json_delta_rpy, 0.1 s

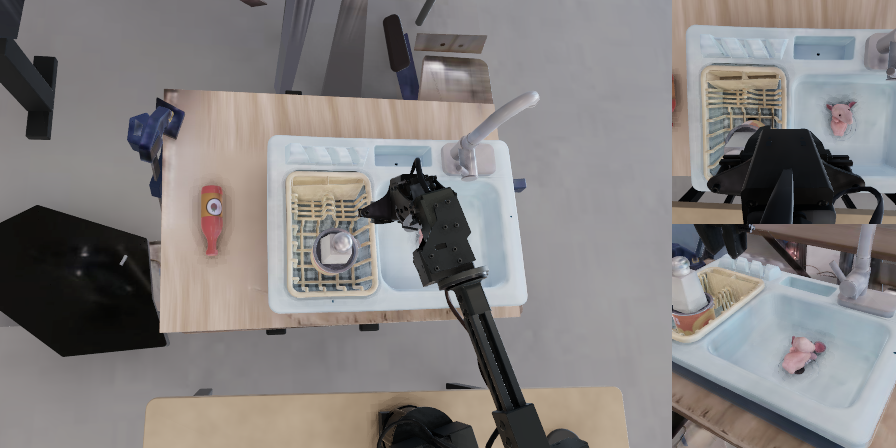R 303 74 155, 21 0 -98, 5 -100 1, 26. Camera 141 255 759, 23 -17 -96, -1 -98 18

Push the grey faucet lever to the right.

{"arm": {"position": {"x": 5.9, "y": -10.9, "z": -6.9}, "rotation": {"roll": -0.1, "pitch": -1.1, "yaw": 0.1}, "grip": 0.27}}
